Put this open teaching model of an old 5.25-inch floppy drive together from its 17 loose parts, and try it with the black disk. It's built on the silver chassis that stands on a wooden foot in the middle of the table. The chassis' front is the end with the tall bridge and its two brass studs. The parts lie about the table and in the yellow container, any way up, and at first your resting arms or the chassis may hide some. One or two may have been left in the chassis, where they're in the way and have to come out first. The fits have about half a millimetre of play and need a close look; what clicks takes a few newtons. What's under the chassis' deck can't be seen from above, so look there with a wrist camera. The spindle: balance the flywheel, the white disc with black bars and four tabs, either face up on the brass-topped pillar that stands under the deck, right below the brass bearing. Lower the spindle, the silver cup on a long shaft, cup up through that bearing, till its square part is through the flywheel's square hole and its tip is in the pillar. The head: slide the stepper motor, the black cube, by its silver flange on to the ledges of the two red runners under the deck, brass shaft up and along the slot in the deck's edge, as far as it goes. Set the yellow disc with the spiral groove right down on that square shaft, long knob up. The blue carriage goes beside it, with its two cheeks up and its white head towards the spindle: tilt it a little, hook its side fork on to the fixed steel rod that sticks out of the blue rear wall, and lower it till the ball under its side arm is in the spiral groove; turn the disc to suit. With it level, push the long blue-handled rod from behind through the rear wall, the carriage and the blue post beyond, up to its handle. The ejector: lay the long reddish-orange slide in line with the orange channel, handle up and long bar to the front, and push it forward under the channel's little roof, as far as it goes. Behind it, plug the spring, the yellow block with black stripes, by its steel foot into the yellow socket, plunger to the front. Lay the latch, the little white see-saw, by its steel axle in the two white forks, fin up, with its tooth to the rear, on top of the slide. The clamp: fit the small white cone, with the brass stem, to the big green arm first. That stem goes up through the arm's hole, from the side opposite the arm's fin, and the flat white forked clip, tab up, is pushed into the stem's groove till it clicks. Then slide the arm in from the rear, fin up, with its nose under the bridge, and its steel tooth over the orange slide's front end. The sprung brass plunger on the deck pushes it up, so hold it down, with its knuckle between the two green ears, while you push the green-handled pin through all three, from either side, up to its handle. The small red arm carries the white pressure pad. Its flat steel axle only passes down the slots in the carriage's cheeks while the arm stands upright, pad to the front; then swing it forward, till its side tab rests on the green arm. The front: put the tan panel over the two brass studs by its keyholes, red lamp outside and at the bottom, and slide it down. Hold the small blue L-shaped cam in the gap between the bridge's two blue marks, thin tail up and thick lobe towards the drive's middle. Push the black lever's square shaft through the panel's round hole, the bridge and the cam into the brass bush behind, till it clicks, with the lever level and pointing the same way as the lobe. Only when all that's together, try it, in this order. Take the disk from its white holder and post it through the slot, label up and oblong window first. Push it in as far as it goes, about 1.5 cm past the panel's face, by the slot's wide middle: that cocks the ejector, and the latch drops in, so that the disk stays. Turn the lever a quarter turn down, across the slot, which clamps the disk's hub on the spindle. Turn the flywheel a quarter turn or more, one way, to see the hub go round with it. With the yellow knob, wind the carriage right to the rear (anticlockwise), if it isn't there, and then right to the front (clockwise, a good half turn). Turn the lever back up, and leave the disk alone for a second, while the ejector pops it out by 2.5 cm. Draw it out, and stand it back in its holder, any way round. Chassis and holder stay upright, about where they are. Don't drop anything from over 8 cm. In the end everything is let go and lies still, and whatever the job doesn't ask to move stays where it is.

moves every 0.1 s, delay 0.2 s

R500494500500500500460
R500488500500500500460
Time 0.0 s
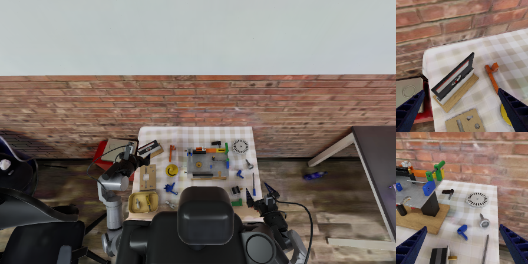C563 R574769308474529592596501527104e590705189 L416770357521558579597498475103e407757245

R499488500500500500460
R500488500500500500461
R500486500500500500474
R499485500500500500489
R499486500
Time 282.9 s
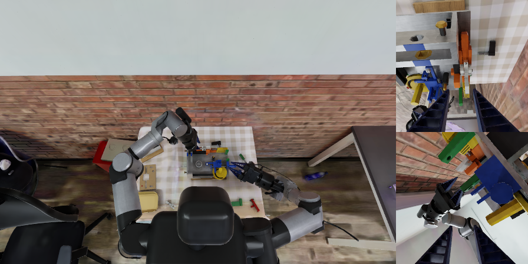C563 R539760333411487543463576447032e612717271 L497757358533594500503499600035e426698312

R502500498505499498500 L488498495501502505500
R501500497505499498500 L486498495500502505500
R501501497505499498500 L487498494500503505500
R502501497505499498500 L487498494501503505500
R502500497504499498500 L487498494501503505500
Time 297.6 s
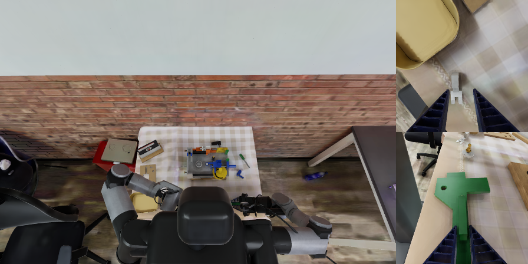C563 R543815290413549506496480598010e615722249 L453810293476596513551501586035e409717303

R500499500500500500491
R500500500500500500491
hold
hold
hold
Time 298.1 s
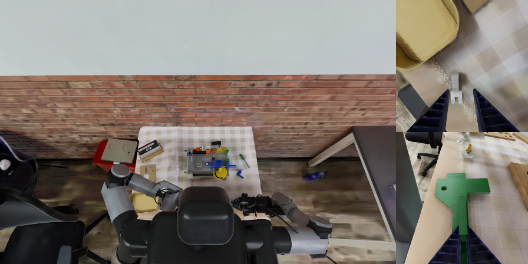C563 R543815290413549506495480598010e615722249 L453810293476596513551501586035e409718302

hold
L498506498
L496513496499499499500
L495516493
L496514495
L498510495
L499508497e495510492
L499508499e494510492
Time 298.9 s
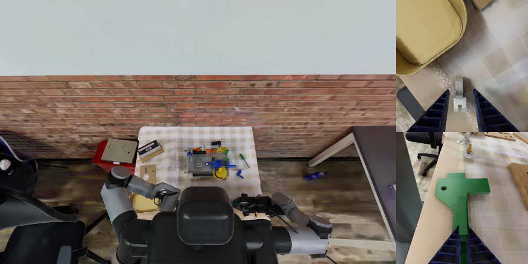C563 R543815290413549506495480598010e615722249 L451816292476596512550501586035e408721300

L498507500
L499505501
L499504500
L499505499
L499506499
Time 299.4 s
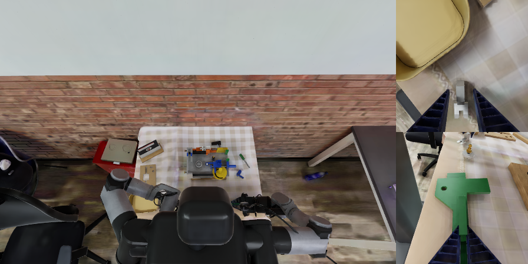C563 R543815290413549506495480598010e615722249 L450819292477596512550501586035e406724298

L499505499e497506495
L500502499499501500465e497505495
L501500500500500500465
L500500500500499500480
L501501499500500500490
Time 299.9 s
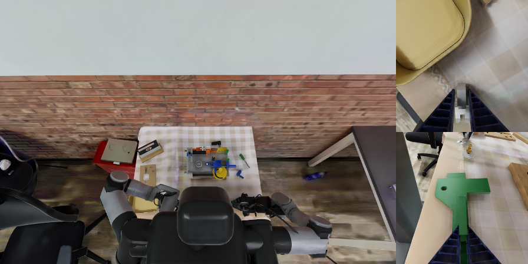C563 R543815290413549506495480598010e616722249 L450821292476596512551502586011e406725297

L501501499500500500490
L501500499500500500490
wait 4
R500494500
R500488500
R500485500
R500489499
R495493500499501500491
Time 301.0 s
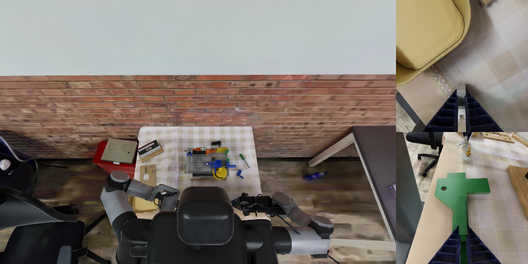C563 R543811290413549505495480598010e616719249 L450821292476596512551501586011e406726297

R490494502498503499491
R486493501498502499491
R486492501498502499491
R487493502498502500491
R488493502498502500491
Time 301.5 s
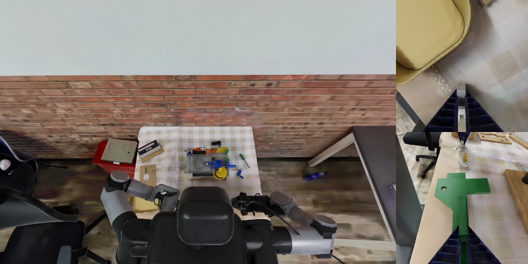C563 R538808291414550507499483599010e618716250 L450821292476596512551501586011e406726297

R488493502498502500491
R487492502498502500491
R487492502498503500491
R488491502
R488492501499502500491
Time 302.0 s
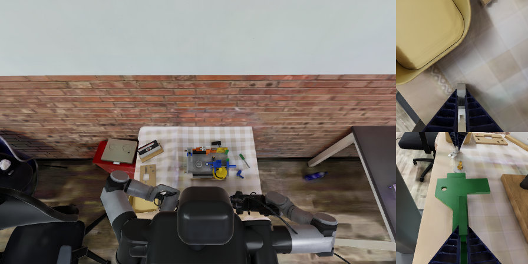C563 R531804292414551510503487599010e618714251 L450821292476596512551501586011e406726297

R488492502498503499491
R488492501498502500491
R487493502499502500491
R487495502498503500491
R486494501498503501491
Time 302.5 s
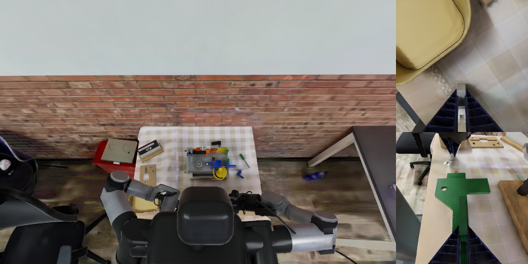C563 R525801293415552512508490599010e618712254 L450821292476596512551501586011e406726297

R486494502498503501491
R485494502498503501491
R485494502499503501491
R485494502499503501491
R487495501498503501491
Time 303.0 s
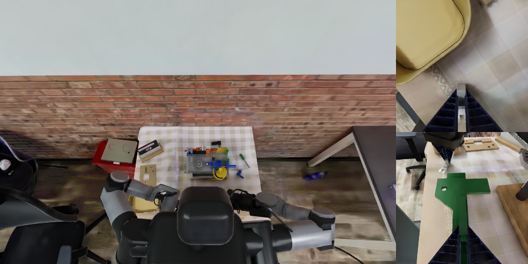C563 R519799295416551516514493599010e618713257 L450821292476596512551501586011e406726297

R487499501498503501491
R487502502499503501491
R487503502499503501491
R489503501498503501491
R490502501
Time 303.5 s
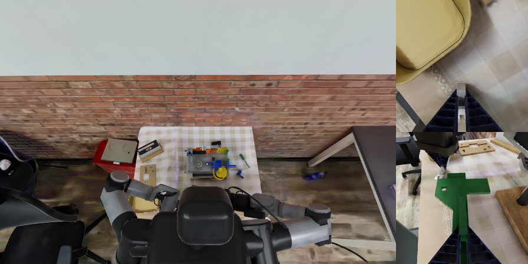C563 R512799296416551519520496598010e616715261 L450821292476596512551501586011e406726297

R491502501499502501491
R492502502
R494502501499502501491
R496504502
R498505501
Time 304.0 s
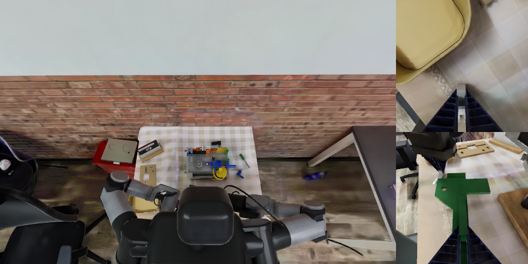C563 R508800296416550521523498597010e614719264 L450821292476596512551501586011e406726297

R499505501499502500491
R498505500
R498506499
R498505500
R499504501
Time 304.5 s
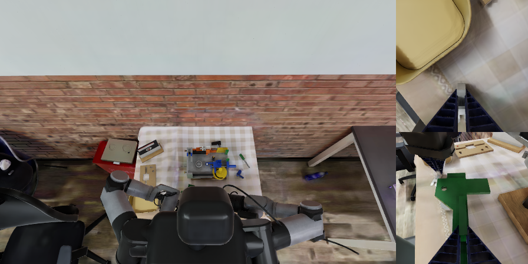C563 R506802297416550522525499597010e613721264 L450821292476596512551501586011e406726297

R500504501
R501505501
R500505500
R500505499
R500505500
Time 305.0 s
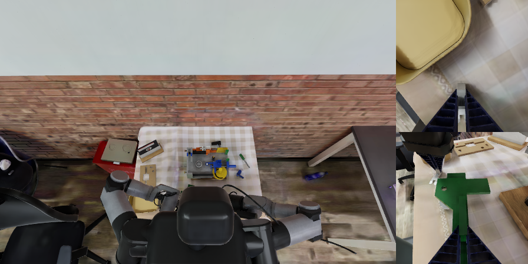C563 R506805297416550522525499597010e612723264 L450821292476596512551501586011e406726297

R501505500
R501503500
hold
hold
hold
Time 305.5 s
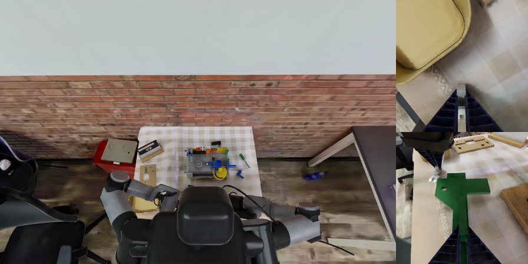C563 R506806297416550522525499597010e612725263 L450821292476596512551501586011e406725297

L500491500
L500482500
L503484503501496499490
L505491502501491498490
L506495500501487499491
L508497498500484499491
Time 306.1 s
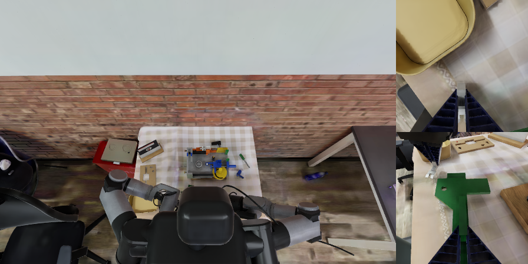C563 R506806297416550522525499597010e612725263 L451816291477597510545501589011e406724297

L510498497500483499491
L509497497501482499491
L510497496501482499491
L509497496500482500491
L509497497500483500491
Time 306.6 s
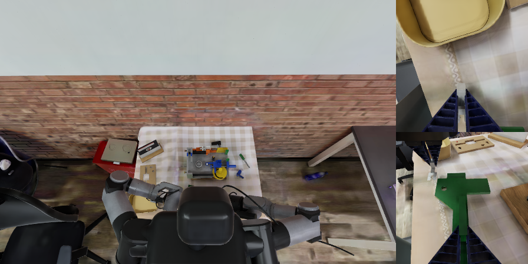C563 R506806297416550522525499597010e612725263 L455814288476597503514501599010e408727297

L510497497501483500491
L510497496500482500491e510499506
L509496495500482501491e510497508
L509495498501483502491
L510495496500484501491
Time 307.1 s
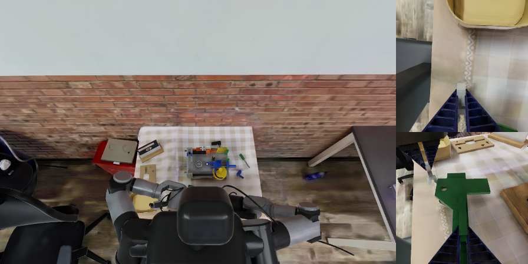C563 R506806297416550522525499597010e612725263 L459813285475597494480501598010e412730298

L509496496501484501491
L508496496501485501491e509495507
L505498498500491501491e507489510
L503498502501494501491
L504498499500493501491
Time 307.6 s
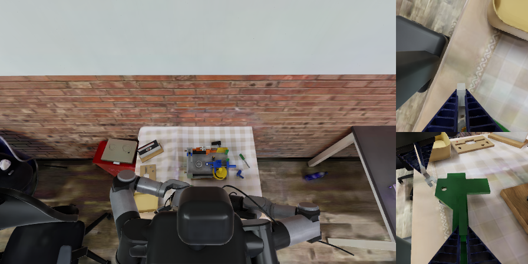C563 R506806297416550522525499597010e612725263 L463811282475596487455500589010e415730300

L504501500500496500491
L502505502e503495504
L500506502e504494505
L499505503
L500504503
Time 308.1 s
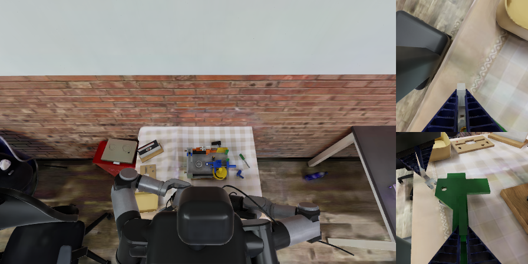C563 R506806297416550522525499597010e612725263 L465812281476596485450501587011e417729301

L501502503
L501501502
hold
hold
hold
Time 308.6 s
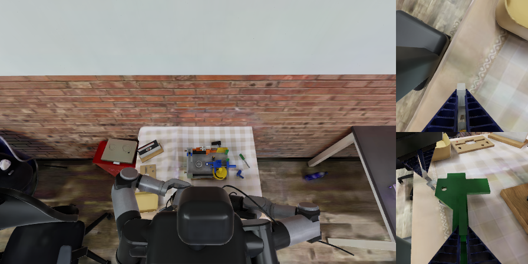C563 R506806297416550522525499597010e612725262 L464813281476596486450500586011e417729301

hold
R500501500500501501491 L499499500
R499501500 L497499498
R500502499 L496499498
L495499498
R500502500 L495499498
L496499498
R500502500 L498499499e501495503
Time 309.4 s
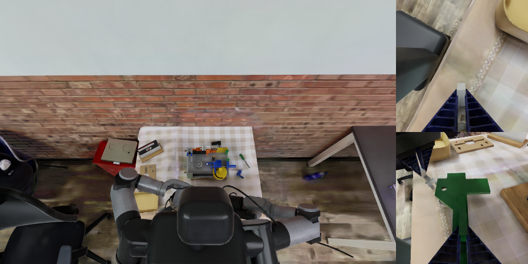C563 R506807297416549523526500597010e612726261 L463813281476596486450500587011e416728301

R500503500 Le502495504
R500505500 L499499501
R500505500
R500504500
R500504500
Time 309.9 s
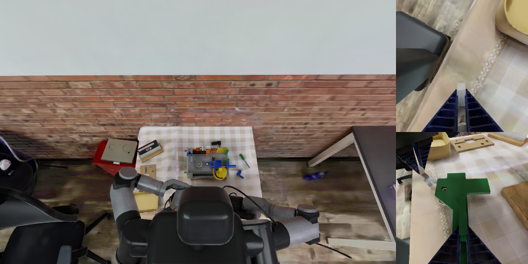C563 R506809297416549522526500597010e611727261 L463813280476596486450500586011e416727302

R500503500
hold
hold
hold
R500502500501501501491
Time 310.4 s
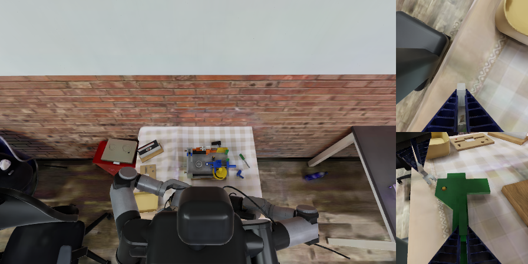C563 R506810297416549523526500597010e611729260 L463813280476596486450500586011e416727302

R500504500502501501491
R501505499
R501505500502500500491
R501505500
R501505499501500501491
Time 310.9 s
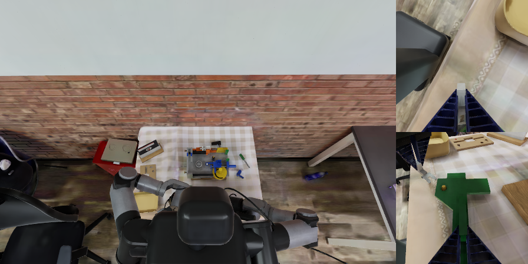C563 R506811297416548524526497597010e610731257 L463813280476596486450500586011e416727302

R500503500
R501502500
R502501500
R502501500
hold
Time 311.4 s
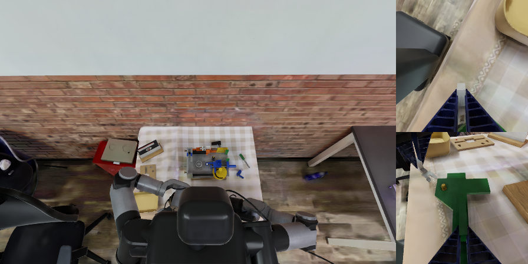C563 R506812296415547525526496597010e609733254 L463813280476596486450500586011e416727302

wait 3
L502500502
R501502500 L505500503
R501502500 L507500504501500499490
L505500503
L505500503
L506500503
